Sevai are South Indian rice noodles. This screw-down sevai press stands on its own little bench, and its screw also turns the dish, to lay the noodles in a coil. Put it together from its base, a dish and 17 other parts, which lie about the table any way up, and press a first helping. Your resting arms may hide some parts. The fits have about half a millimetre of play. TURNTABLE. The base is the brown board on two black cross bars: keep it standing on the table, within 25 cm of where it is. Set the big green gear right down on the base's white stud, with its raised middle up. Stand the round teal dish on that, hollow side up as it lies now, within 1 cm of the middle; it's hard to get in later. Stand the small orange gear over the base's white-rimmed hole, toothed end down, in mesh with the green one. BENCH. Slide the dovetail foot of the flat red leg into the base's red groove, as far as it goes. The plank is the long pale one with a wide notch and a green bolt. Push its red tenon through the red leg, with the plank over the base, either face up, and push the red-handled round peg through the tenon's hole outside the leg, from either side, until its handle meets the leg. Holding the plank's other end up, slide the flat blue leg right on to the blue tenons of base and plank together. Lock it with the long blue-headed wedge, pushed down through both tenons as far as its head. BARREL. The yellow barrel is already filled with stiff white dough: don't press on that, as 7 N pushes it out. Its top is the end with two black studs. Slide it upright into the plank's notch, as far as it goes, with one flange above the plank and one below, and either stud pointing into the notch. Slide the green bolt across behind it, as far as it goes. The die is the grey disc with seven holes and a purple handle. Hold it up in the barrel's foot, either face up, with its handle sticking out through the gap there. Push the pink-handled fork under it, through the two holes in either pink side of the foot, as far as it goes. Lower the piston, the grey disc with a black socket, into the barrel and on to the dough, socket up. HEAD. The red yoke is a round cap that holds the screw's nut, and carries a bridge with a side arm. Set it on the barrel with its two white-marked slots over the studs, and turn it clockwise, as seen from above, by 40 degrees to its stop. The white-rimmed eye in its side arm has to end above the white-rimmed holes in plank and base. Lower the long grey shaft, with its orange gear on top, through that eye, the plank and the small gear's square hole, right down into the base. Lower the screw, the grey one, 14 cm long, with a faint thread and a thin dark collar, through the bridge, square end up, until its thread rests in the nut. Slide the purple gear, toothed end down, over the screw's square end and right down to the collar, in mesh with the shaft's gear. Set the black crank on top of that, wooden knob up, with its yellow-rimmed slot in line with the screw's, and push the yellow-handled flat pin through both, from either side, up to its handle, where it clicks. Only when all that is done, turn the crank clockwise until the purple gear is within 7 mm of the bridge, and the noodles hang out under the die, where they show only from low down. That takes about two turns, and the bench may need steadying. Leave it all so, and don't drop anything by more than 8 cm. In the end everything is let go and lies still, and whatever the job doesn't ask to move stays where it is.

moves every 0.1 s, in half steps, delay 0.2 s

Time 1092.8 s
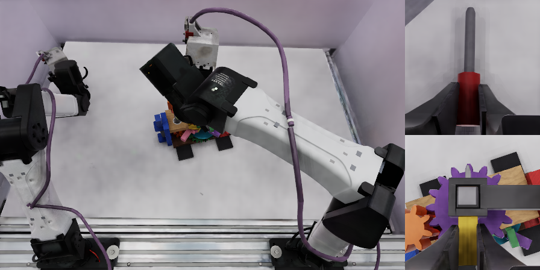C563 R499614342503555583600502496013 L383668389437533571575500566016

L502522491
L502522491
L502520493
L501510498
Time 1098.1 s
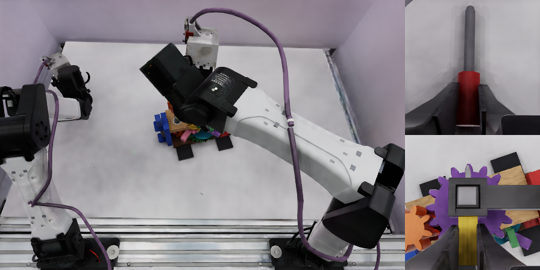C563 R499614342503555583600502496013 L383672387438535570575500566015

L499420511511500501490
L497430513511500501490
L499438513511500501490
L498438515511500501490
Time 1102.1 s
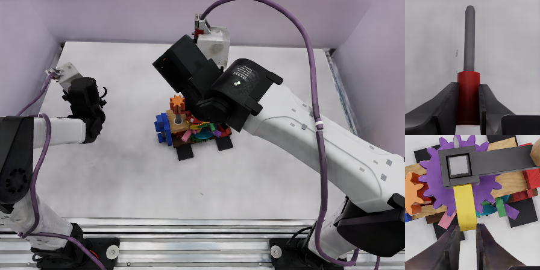C563 R504611335495565576600503504012 L409659367449537578579486559015

R624446517490498492490 L548464445513500493490
R624446519492498494490 L547470441510498491490
R621446522493500496490 L545474440508498492490
R616446521493498498490 L544478438508498492490
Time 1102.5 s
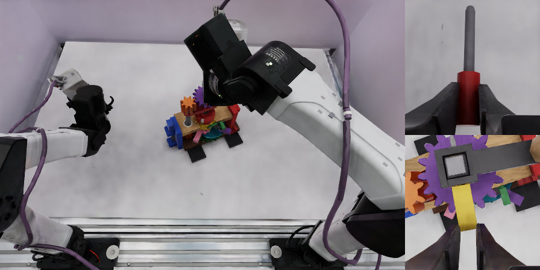C563 R513611337490574567599505510012 L418655360452534581580479556015

R594450514490492502500 L541482434506498492490
R558466500484480510500 L539484433506498492490
R540478494481474513500 L537484433504498493490
R500500500500500500500 L500500500500500500490
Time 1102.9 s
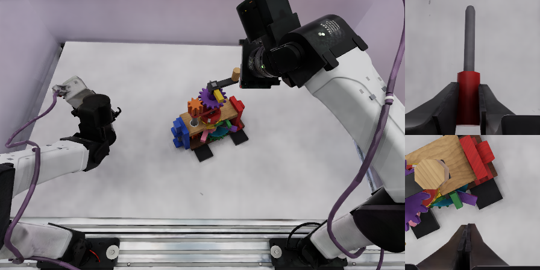C563 R533607344497577564600501503000 L426651353456533583580473553016

R500500500500500500500 L500500500500500500490
R484502496 L496506507
R490496500 L506492499
R497494505 L508486500
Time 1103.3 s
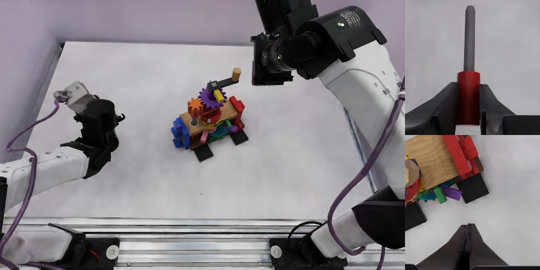C563 R537607344496579561600500506000 L428651350456534583579471553016

R495494503 L508486500
R497496503 L510486500
R498498500500500502500 L510486500
R498500499500500500500 L508486500
L506488499
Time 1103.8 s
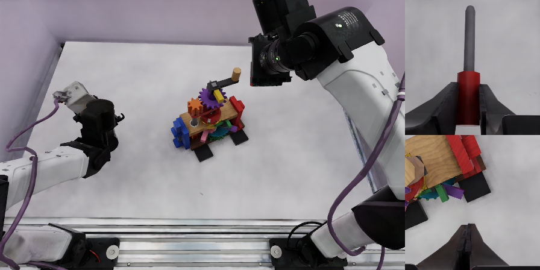C563 R537607344496579561600500506000 L427652350456534583579471554016

L502490500
L500496500
hold
hold
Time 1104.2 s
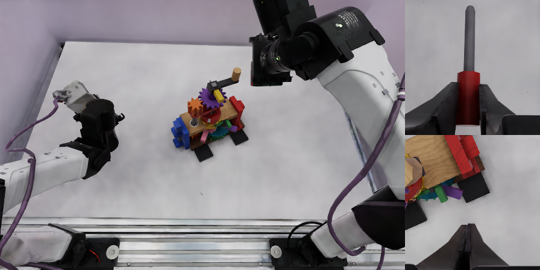C563 R537607344497579561600500506000 L428650350457532584580470552016

hold
hold
hold
L500504498
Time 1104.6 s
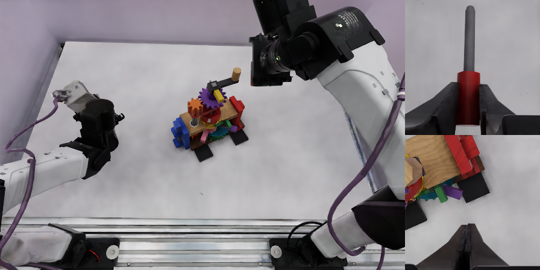C563 R537607344497579561600500506000 L428650350457532584580470552016

L500504498
L500504498
L500504498
L500504498
L500504498
L500502498
L500500500
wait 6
R502514493502494501540
R505526486505488503540
R509550477508482506540
R507550478517476512530
R500526490522476515527
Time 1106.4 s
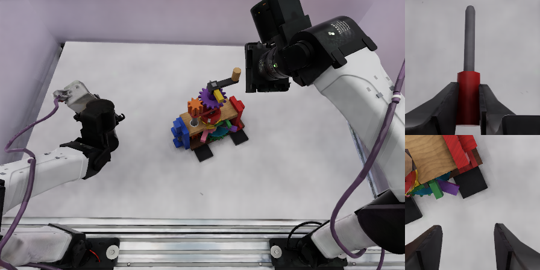C563 R538613342497581558600499506039 L429650350457532584580470552016

R496524501529476516516 L500496502
R490530511531474517500 L500496502
R491548504528472514500 L500496502
R494554501526472512500 L501496504
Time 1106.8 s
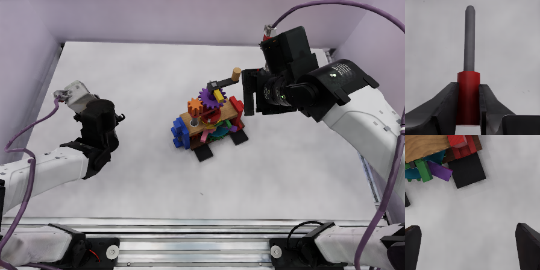C563 R541623336490579561599501515067 L429650350457533584580471552016

R489548507530472513500 L501496504
R488536509530474513500 L501496504
R488538509530476513500
R489538513532476513500
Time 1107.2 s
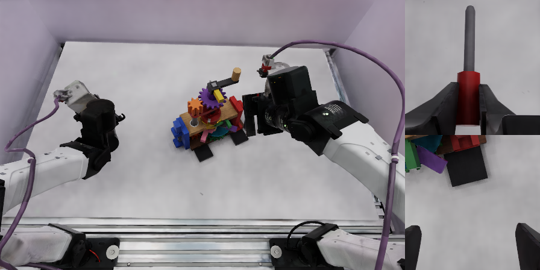C563 R542637331482576563597503524067 L429650350457533584580471552016

R489532513530478511500
R490538511529478509500
R487536514531476509500
R488536511531478509500
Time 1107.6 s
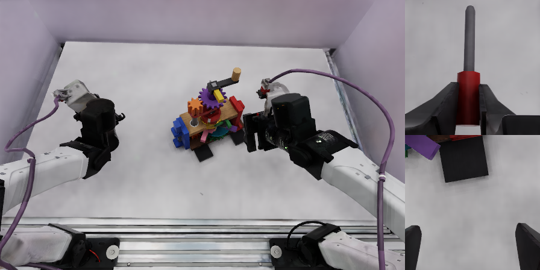C563 R544649329476572565595503531067 L429649350457532584580471552016

R490536511529480509500
R487522515529480509500
R486514520529482509500
R486510520527484508500
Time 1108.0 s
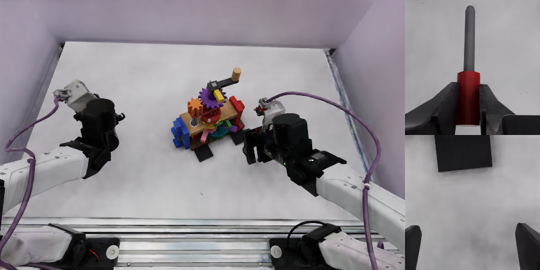C563 R545660326471568567593503538067 L429649350457532584580470552016

R486506520522486507500
R485502522518488506500
R482496527516490504500
R482496529514490505500
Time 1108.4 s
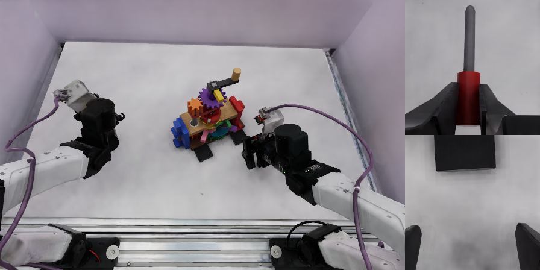C563 R545665326467563570591502542067 L429649350457532584580470552016

R484498527511492503500
R483498525511492503500
R484496527511492503500
R485492524511492503500
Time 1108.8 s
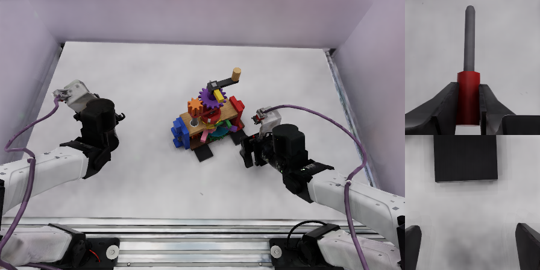C563 R543667328465562571590502543067 L429649350457532584580470552016

R487488522511492503500
R488482517511494503500
R488480517511494503500
R489482515511494503500
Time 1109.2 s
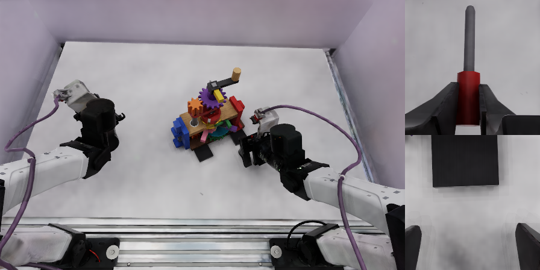C563 R543669330465562571590501543067 L429650350457532584580471552016

R489484515511494503500
R491486513509494504500
R492492508505494503500
R497496503
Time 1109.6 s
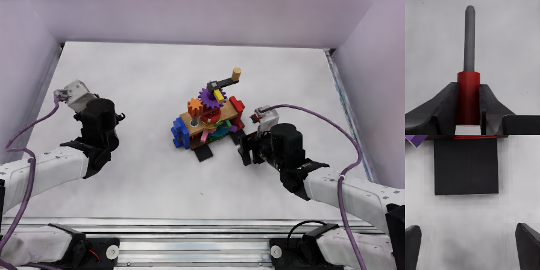C563 R542667331464559572590501544067 L429650350457532584580471552016

hold
hold
hold
hold
